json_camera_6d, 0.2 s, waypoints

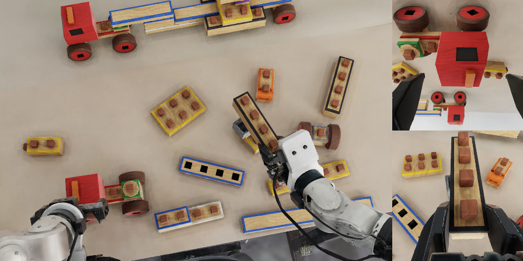R 134 25 853, -42 -53 73, 87 -46 17, 31. L -196 127 786, -2 -8 100, -99 12 -1, 80. Camera 929, 0 -32 -95
{"right": {"position": [0.134, 0.025, 0.853], "rotation": [-0.252, -0.708, -0.660, 0.870, -0.464, 0.166], "gripper": 0.031}, "left": {"position": [-0.196, 0.127, 0.786], "rotation": [0.120, 0.989, 0.086, -0.993, 0.121, -0.009], "gripper": 0.080}}

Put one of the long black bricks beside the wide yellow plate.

{"right": {"position": [0.107, 0.024, 0.851], "rotation": [-0.288, -0.686, -0.668, 0.840, -0.516, 0.167], "gripper": 0.000}, "left": {"position": [-0.196, 0.128, 0.786], "rotation": [0.121, 0.989, 0.086, -0.992, 0.122, -0.008], "gripper": 0.080}}
